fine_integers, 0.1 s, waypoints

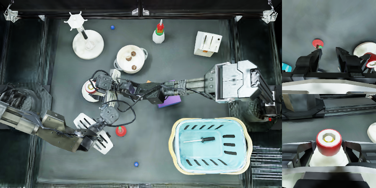R 72 191 59, 18 90 -40, 98 -19 1, 49. L -97 140 97, 18 -18 -97, 71 71 0, 34. Camera -120 0 850, 21 0 -98, 0 -100 0
7165,19106,5924,-16722,-13877,-11005,4890,-9719,13992,9737,11067,26779,-1415,3367

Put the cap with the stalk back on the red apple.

7160,19303,4550,-16758,-13778,-10968,712,-9731,13998,9758,10890,26911,-1433,3406
